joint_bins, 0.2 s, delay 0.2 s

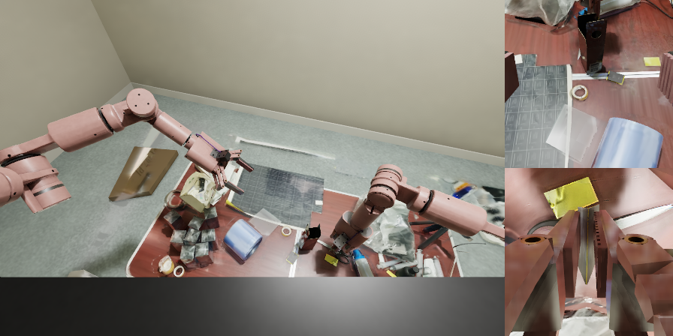R joints -68 63 46 -97 41 87 -72, 306 -288 94, -3 2 -100, 79 62 -1, 8. L joints -133 -79 139 -76 -89 61 63, 424 19 329, -26 -77 -59, -95 32 0, 78. Torso joints 15. Base. Camera 63 0 868, 61 1 -79, 0 -100 -1

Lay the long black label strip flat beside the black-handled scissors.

133 137 133 163 126 113 110 21 128 128 128 128 128 128 128 241 128 128 128 128
